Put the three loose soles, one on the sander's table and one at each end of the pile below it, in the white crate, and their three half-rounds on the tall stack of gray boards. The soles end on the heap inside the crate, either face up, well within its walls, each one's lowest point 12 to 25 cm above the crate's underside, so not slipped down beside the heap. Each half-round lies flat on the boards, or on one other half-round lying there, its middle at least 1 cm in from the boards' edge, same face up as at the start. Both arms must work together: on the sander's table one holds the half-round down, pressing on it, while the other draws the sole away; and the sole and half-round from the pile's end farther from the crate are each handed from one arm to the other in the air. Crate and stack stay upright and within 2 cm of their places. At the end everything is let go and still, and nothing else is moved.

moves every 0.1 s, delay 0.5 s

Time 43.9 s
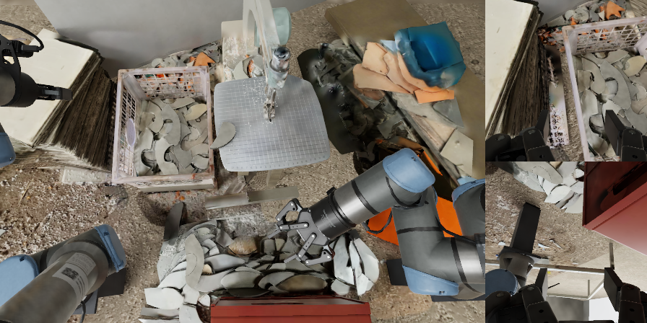C568 R522663262435568466554510416056 L389652358504585552600501491054

L569479477494504500500
L571484479494504500500
L572487480494504500500
L574492482494505500500
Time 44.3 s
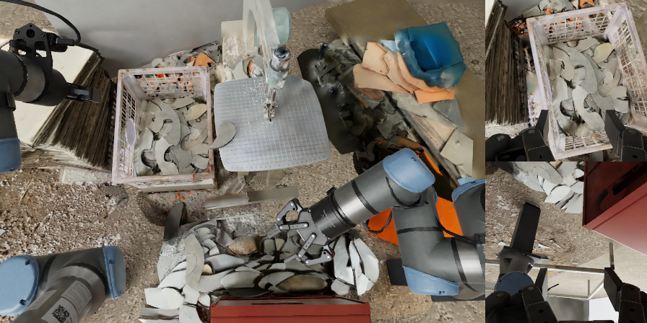C568 R522663262435568466554510416056 L414642348506589545599501486057

L574495482494505500500
L575501484494504501500
L575504485494504501500
L570507488495504501500
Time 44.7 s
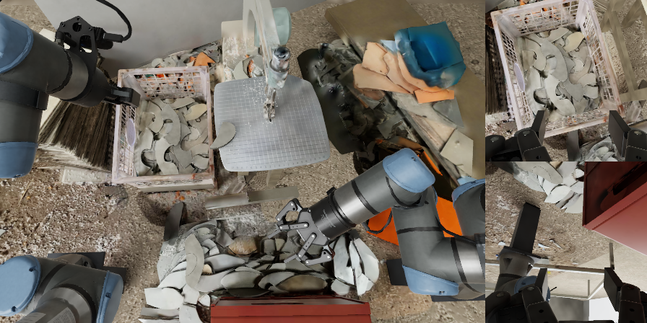C568 R522663262435568466554510416056 L439634340507592538598500481061

L564508489495504500500
L551507492496502500500
L541506493496502500500
L522504496
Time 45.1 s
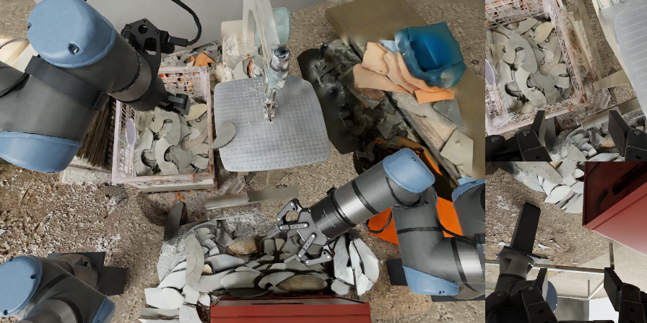C568 R522663262435568466554510416056 L466633333509595531597499475061

L509502498
hold
hold
L502511500
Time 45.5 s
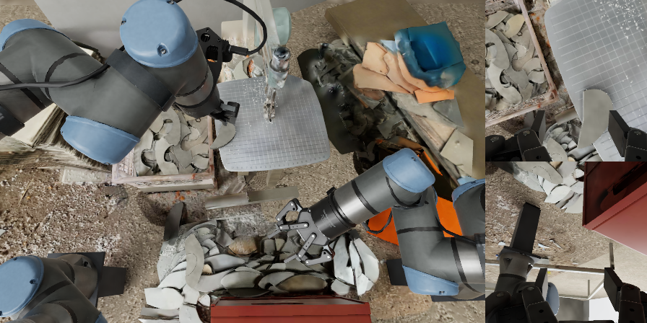C568 R522663262435568466554510416056 L488635329510596525596498472061

L504522500
L505528500
L504526500
L503521500
L501518500
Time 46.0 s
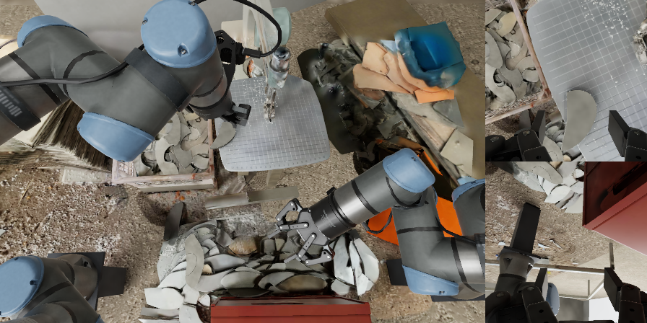C568 R522663262435568466554510416056 L492636329510597524596498471061

L501511500500501500460
L500506500500501500460
L500502500500500500460
L500502500500500500460
